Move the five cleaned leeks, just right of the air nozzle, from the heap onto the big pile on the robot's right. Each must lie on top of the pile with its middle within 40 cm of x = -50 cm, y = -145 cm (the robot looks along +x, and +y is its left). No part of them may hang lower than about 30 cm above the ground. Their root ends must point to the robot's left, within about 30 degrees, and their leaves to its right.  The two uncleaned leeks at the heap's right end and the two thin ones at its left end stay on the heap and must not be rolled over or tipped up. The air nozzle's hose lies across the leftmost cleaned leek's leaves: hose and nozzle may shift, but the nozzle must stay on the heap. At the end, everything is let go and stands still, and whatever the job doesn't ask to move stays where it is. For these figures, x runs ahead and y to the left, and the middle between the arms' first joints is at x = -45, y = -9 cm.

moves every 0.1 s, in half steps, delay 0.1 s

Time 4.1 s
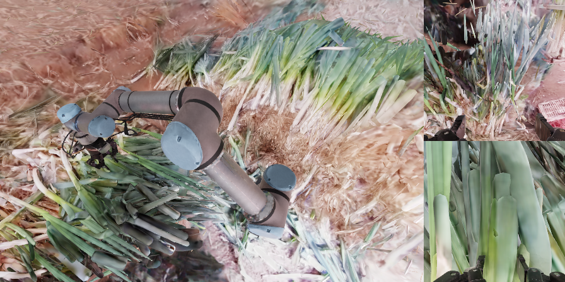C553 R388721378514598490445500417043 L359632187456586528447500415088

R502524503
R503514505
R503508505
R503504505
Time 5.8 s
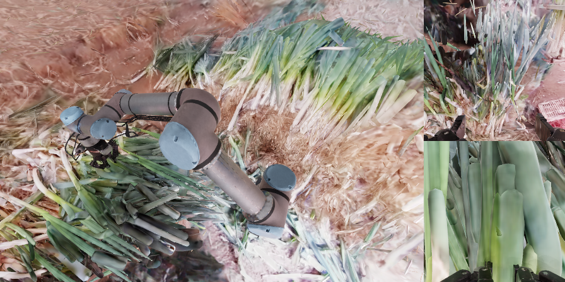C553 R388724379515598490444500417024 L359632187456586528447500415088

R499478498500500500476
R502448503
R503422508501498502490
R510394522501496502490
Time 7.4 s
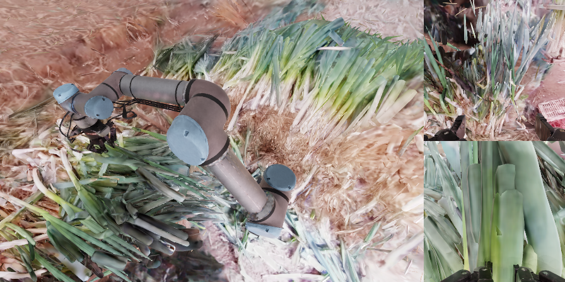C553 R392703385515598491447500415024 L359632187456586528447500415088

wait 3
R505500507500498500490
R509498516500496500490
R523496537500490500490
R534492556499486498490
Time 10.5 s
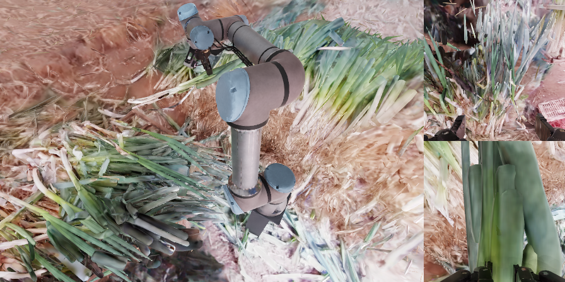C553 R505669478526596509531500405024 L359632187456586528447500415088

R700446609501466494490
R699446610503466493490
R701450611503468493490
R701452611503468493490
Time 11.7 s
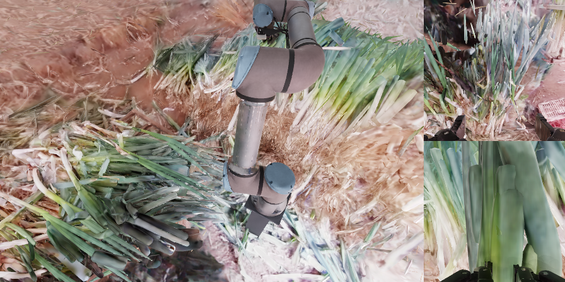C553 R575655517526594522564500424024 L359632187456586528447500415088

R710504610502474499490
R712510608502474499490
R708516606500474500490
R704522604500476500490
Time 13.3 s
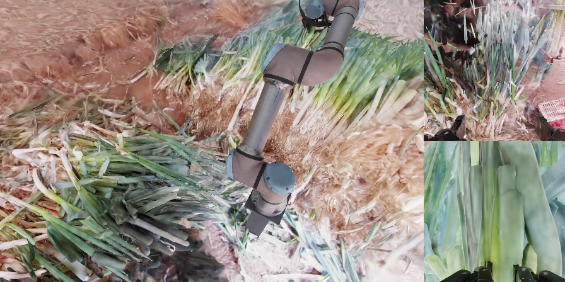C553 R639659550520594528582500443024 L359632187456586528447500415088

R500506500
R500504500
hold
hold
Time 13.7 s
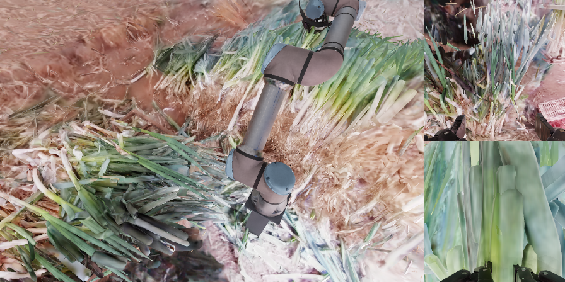C553 R639660550519594528582500443024 L359632187456586528447500415088

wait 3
R503510500
R507518503
R515538507498500501490
R522556511497500502490
R526570513495500503490
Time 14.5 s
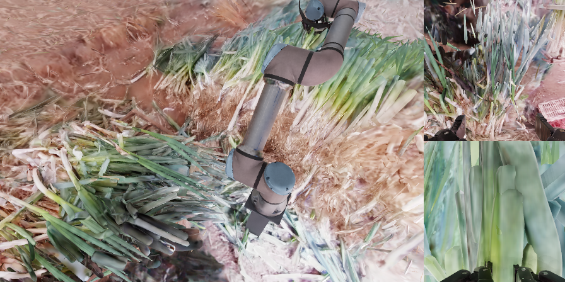C553 R640663550519594528582500443024 L359632187456586528447500415088

R530578515493500505490
R527574515495500503490
R526566513
R521552512497500502490
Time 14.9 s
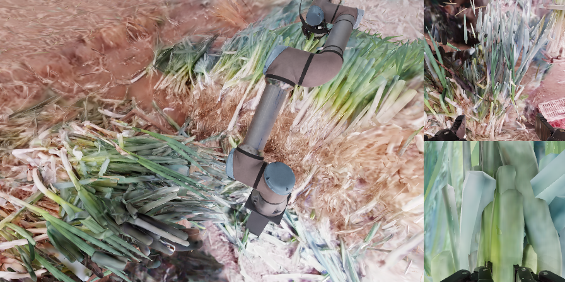C553 R644673552517595525582500443024 L359632187456586528447500415088

R517540510
R512526506
R508514504
R504506502
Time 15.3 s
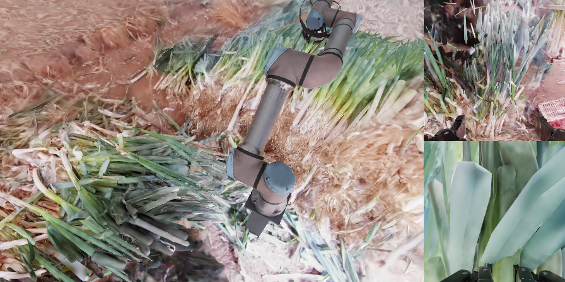C553 R645677553517596524582500443024 L359632187456586528447500415088

hold
hold
hold
R501498502500500500518
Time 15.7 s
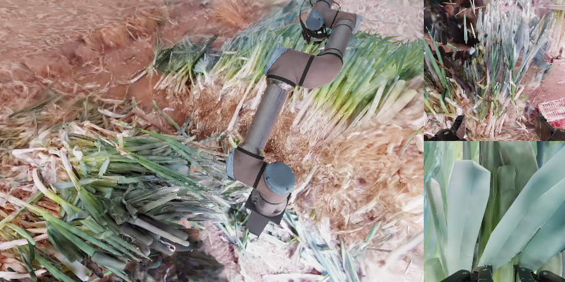C553 R646678553517596524582500443024 L359632187456586528447500415088

R501496502500500500518
R501496502500500500518
R500498500500500500518
R500500500500500500517
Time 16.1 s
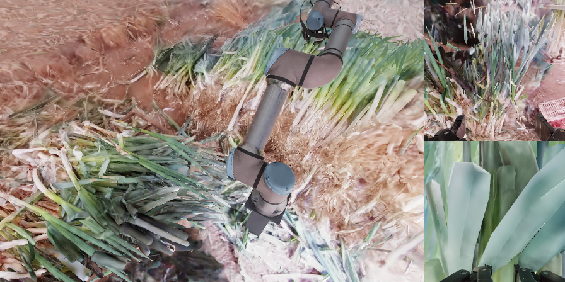C553 R646677553517596524582500443033 L359632187456586528447500415088

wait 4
R497490495
R492478491
R482446478503500498500
R473414468507500495500
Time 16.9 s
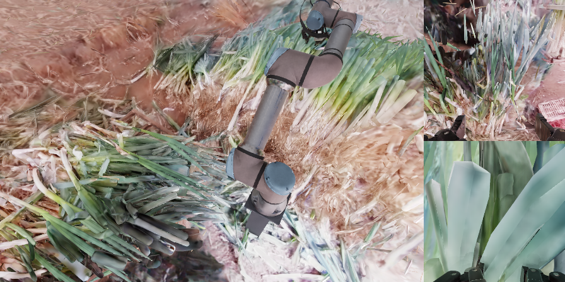C553 R646677553517596524582500443042 L359632187456586528447500415088

R457380452510500493500
R444354441513502491500
R423356427511504492500
R409364415510508493500
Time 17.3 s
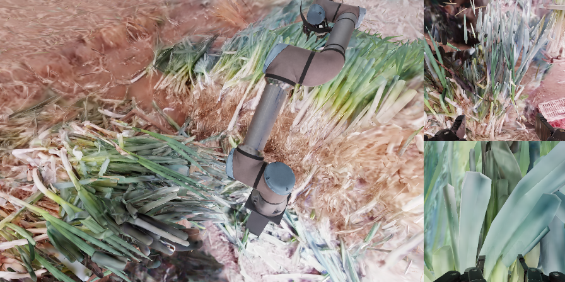C553 R641662546519594528582500443042 L359632187456586528447500415088

R383400399507516495500
R365434387503520498500
R344468374500526500500
R330494365497530502500
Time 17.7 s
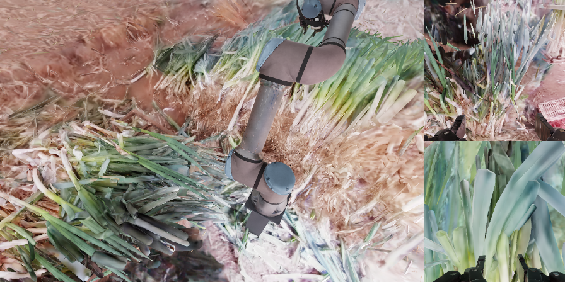C553 R627651534523593528578500437042 L359632187456586528447500415088

R320510357495534503500
R315520353495536503500
R312524353496536505500
R311526351496536505500
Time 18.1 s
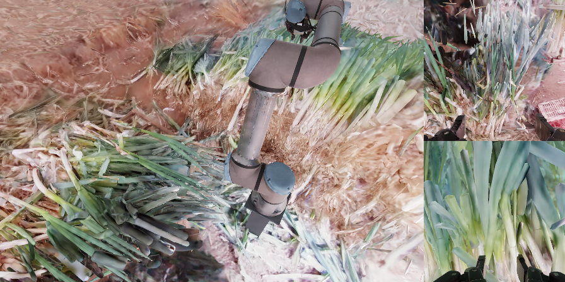C553 R605653517525594523568500427042 L359632187456586528447500415088

R311526351495536506500
R311528351495536506500
R313528350495538506500
R313528350496538508500
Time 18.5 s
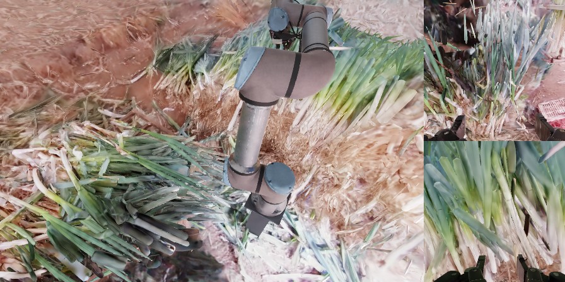C553 R583656500525595517556500417042 L359632187456586528447500415088

R313528350496538508500
R312528348497536507500
R312528348497536507500
R313528350497536507500
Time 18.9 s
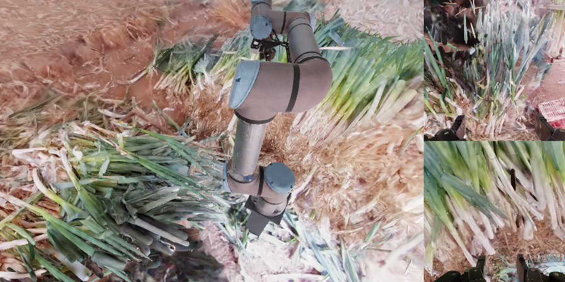C553 R560660482524596511542500409042 L359632187456586528447500415088

R313528350497536507500
R313528350497536507500
R313530350497538507500
R313530350499538508500
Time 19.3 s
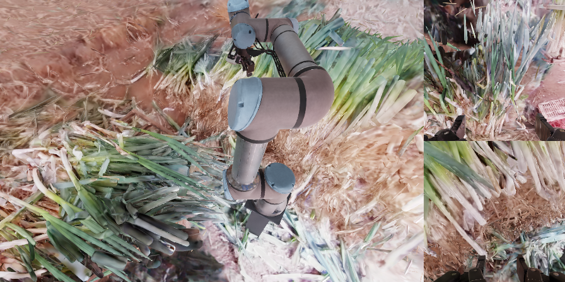C553 R537664464523597506528500404042 L359632187456586528447500415088

R312530348499538508500
R312528348499536508500
R313528347499536508500
R314528349499536508500
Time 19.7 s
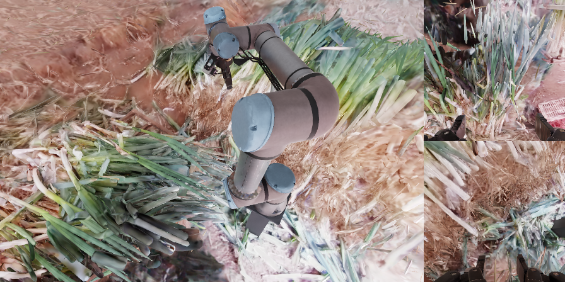C553 R515667446520598502512500401042 L359632187456586528447500415088

R314528349499536508500
R314528349500536510500
R312528348501538509500
R312530348501538509500
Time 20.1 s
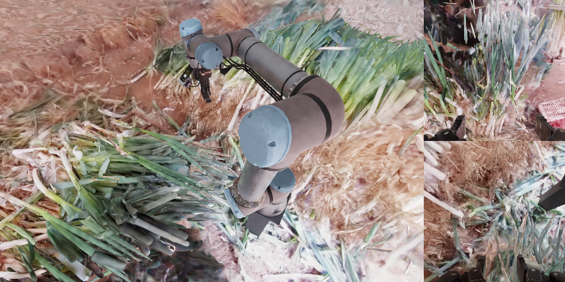C553 R492671429516599499497500400042 L359632187456586528447500415088

R312530348501538509500
R313530350501536509500
R313528350501536509500
R313528350501536509500
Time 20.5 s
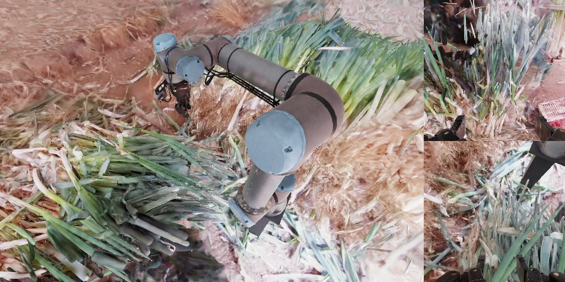C553 R472674413513599498483500401042 L359632187456586528447500415088

R313528350501536509500
R310526350503536508500
R310526350503536508500
R310528350504538509500
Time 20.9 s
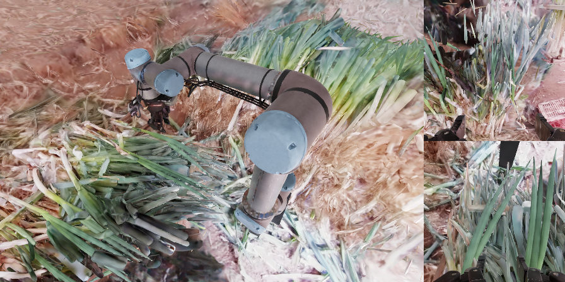C553 R447679393509600497466500406042 L359632187456586528447500415088

R310528350504536509500
R312530348504536509500
R312534348503536508500
R310540350505534507500
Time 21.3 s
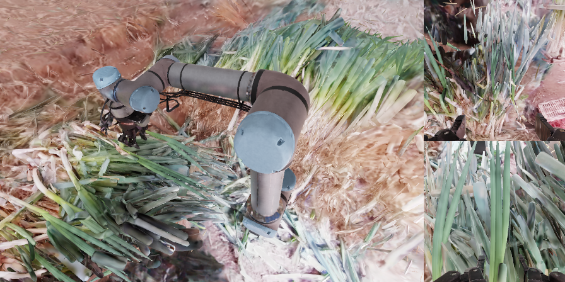C553 R424682376505600497452500412042 L359632187456586528447500415088

R311548351505534507500
R312554353503532505500
R322560360503528505500
R334562370502524503500
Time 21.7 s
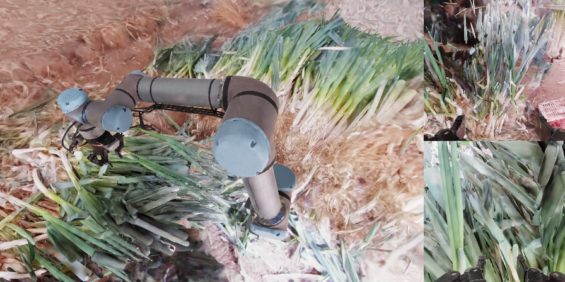C553 R402688359502600498440500420042 L359632187456586528447500415088

R356560388502520503500
R377556403501516502500
R404546425501512502500
R428536443501508502500
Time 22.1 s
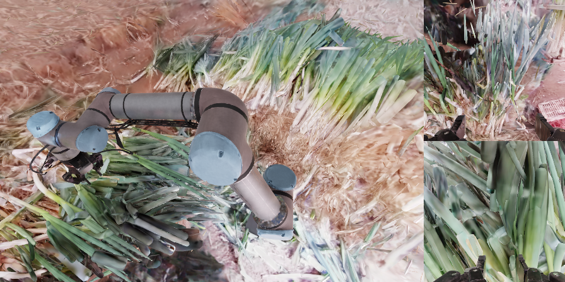C553 R385696346501600499434500425042 L359632187456586528447500415088

R454522462
R471512476
R483506485
R492502491
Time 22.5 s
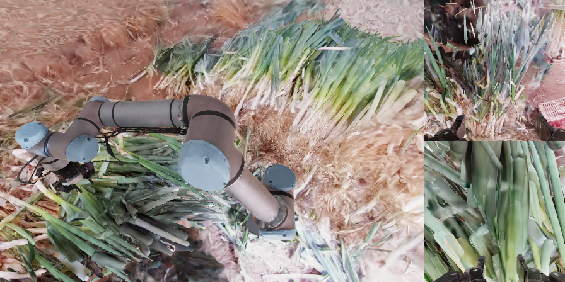C553 R380699342501600499432500427042 L359632187456586528447500415088

R494500495
R497498495
R498498497
hold
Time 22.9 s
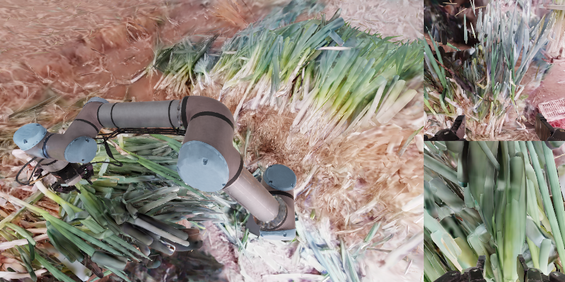C553 R379699341501600499432500427042 L359632187456586528447500415088

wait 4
R500508500498498497500
R500516500495498496500
R498540501490494490500
R497560502484492484500
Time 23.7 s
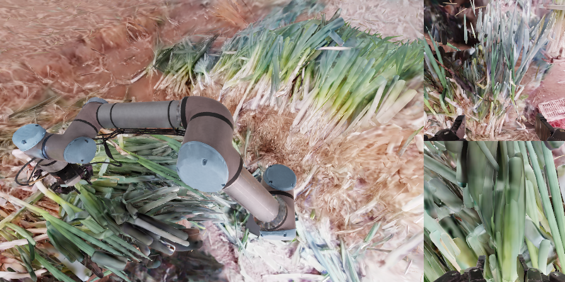C553 R379699341501600499433500426042 L359632187456586528447500415088

R496578505481490479500
R496590505478488476500
R498592504482490478500
R498590504485492481500
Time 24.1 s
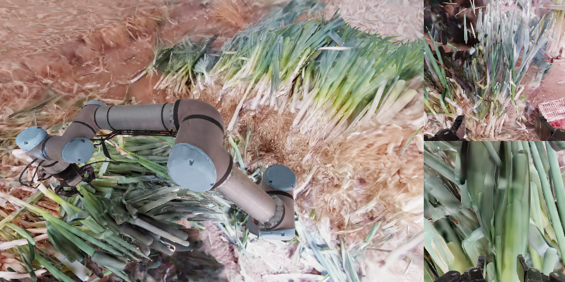C553 R378709341511599491436500423042 L359632187456586528447500415088

R498582504491494487500
R500574503494496492500
R501558504497498495500
R501546504
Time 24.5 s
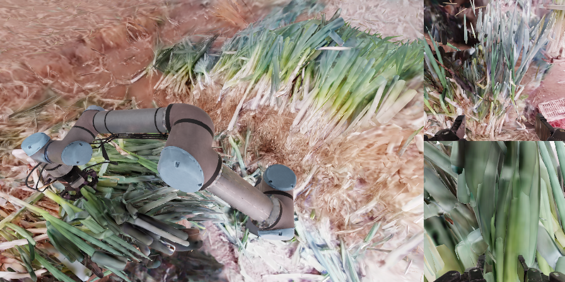C553 R378719341516598488438500421042 L359632187456586528447500415088

R502532503
R502522503
R502512503
R502508503
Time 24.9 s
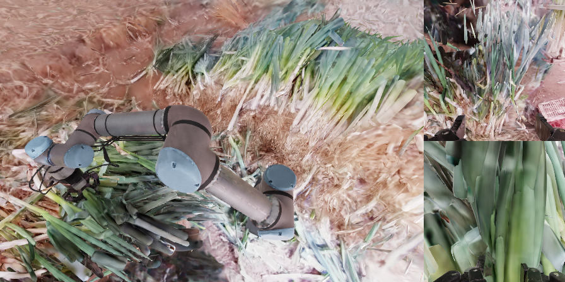C553 R378722341516598487439500421042 L359632187456586528447500415088

R502504503
hold
hold
hold
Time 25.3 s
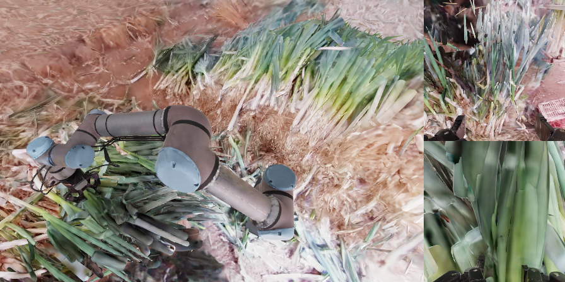C553 R378723341517598487438500421042 L359632187456586528447500415088

hold
hold
R499498498500500500460
R499498498500500500460
R497498500500500500460
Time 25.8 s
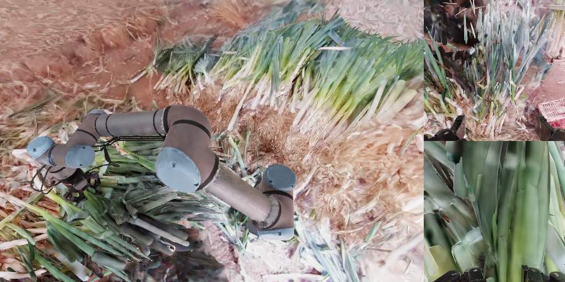C553 R378723341517598487438500421042 L359632187456586528447500415088

hold
R498498501500500500468
R500500500500500500476
R498490501500500500476
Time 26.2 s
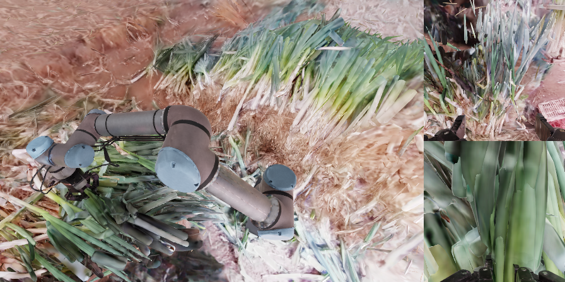C553 R378722341517598487438500421024 L359632187456586528447500415088

R498480501500500500476
R497454507
R499428513
R505402528501496502490
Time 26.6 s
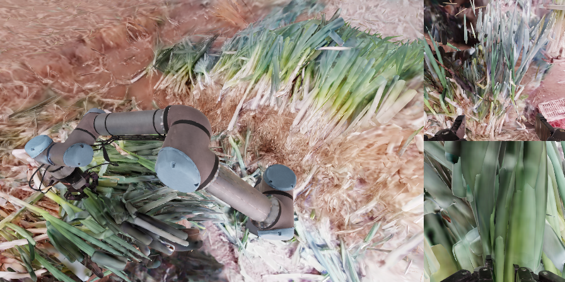C553 R378720341517598487438500421024 L359632187456586528447500415088

R509384545
R513396547501494502490
R513412547500494500490
R510440535
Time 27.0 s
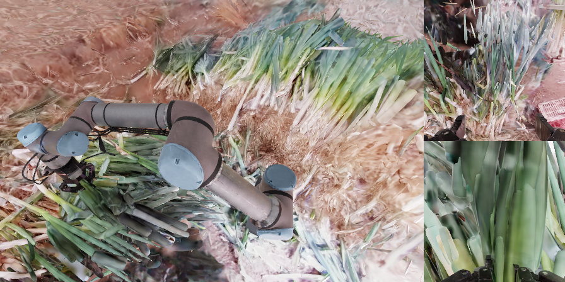C553 R379707346517598488440500420024 L359632187456586528447500415088

R506462523
R505478514
R503488508
R501492504
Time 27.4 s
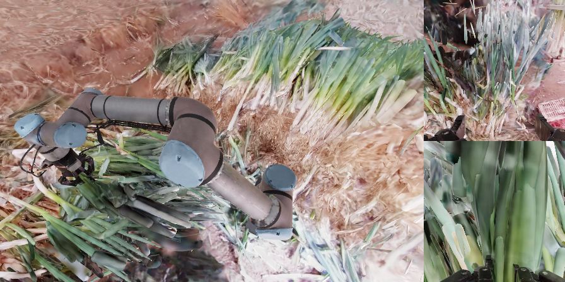C553 R380703349518598488441500419024 L359632187456586528447500415088

R501494502
hold
hold
hold
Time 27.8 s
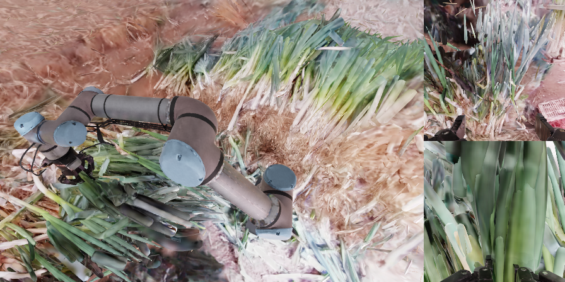C553 R380702349517598488441500419024 L359632187456586528447500415088

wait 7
R505500511500498500490
R508500521500496500490
R519496545500492500490
R528492568500490500490
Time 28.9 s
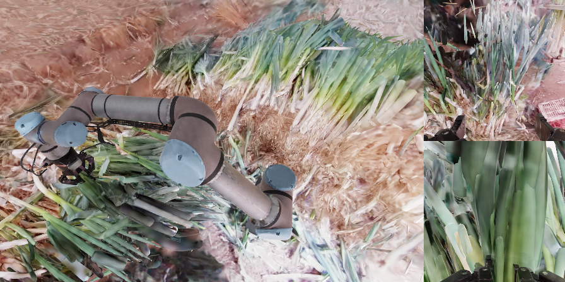C553 R381703350518598488442500419024 L359632187456586528447500415088

R545488600498484501490
R560484624498480501490
R580478654500474500490
R594474673500470500490
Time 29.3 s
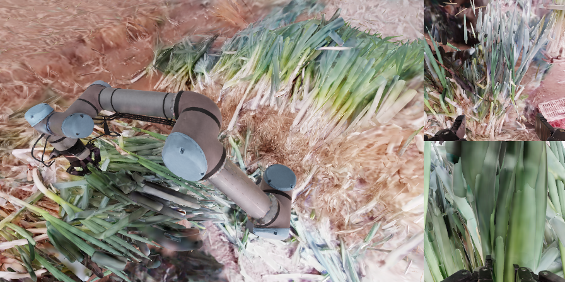C553 R386701362518598488448500415024 L359632187456586528447500415088

R610470686500466500490
R621468691500464500490
R631466692499462498490
R639464689499462498490
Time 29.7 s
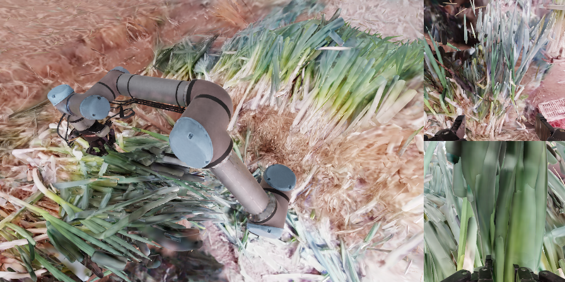C553 R399698385520598491460500408024 L359632187456586528447500415088

R645462684499462498490
R652460680498462497490
R657456673498462497490
R664456669499462496490
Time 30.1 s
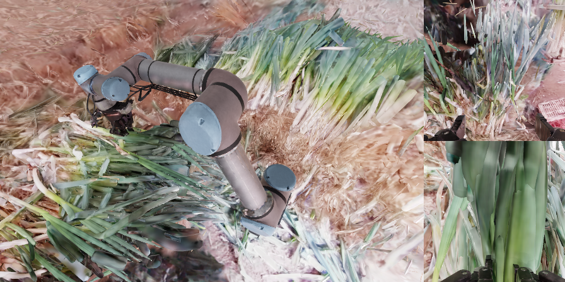C553 R417694407522597494475499403024 L359632187456586528447500415088

R669454663499460496490
R675452656499460496490
R680450650499460496490
R684448645499462496490
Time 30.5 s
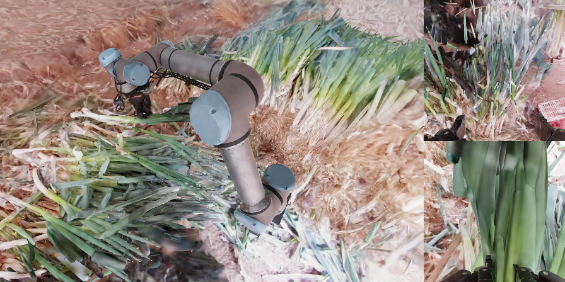C553 R437688426524597497492499400024 L359632187456586528447500415088

R686446638499462496490
R690446633499462496490
R692446629500462493490
R694444625500462493490
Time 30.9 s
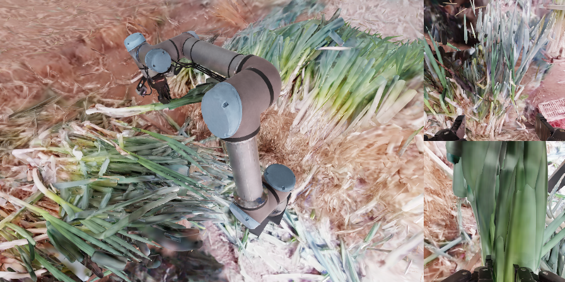C553 R456683441526597501506499400024 L359632187456586528447500415088

R696444624500462493490
R696444624501462494490
R698444623501462494490
R698444623501460494490
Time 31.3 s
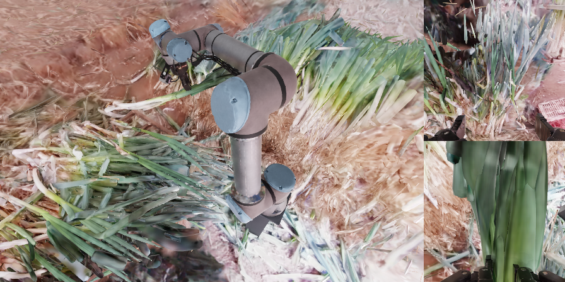C553 R482675458528596506524499403024 L359632187456586528447500415088

R698444623503460493490
R698442623503460493490
R698442623503462493490
R697442622503462493490
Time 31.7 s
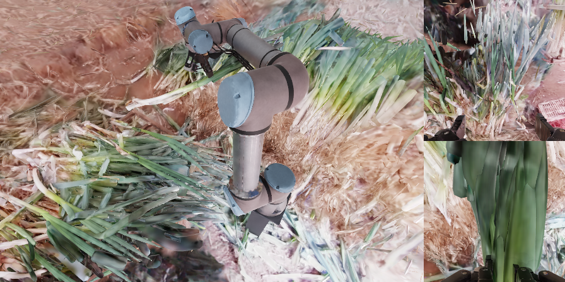C553 R506669473529595511540499408024 L359632187456586528447500415088

R698444620503462493490
R698444620503462493490
R701444621503462493490
R703446620504462495490
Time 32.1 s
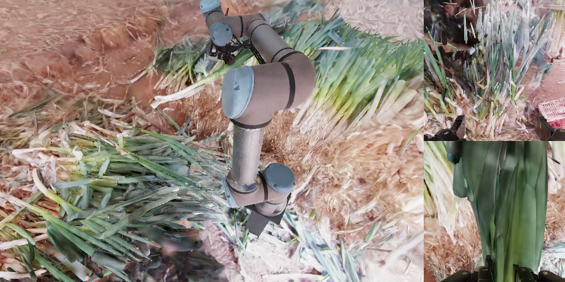C553 R529662488529594516554498416024 L359632187456586528447500415088

R704450619504464495490
R706454617502464496490
R708456614502466496490
R711460611502466496490
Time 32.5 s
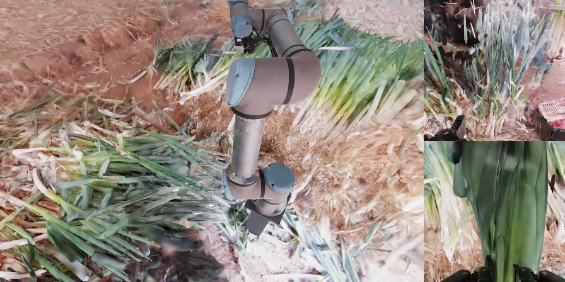C553 R553657502528594522566498425024 L359632187456586528447500415088

R715464606502466496490
R718468604502468496490
R721474600502468496490
R724480595502470496490
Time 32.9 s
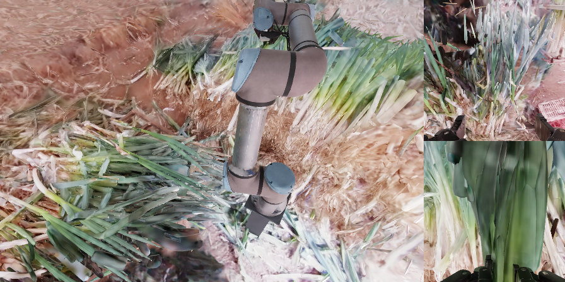C553 R579653515526593526576497435024 L359632187456586528447500415088

R727488588502472496490
R731496583500474497490
R734506574500476497490
R737514567499478498490
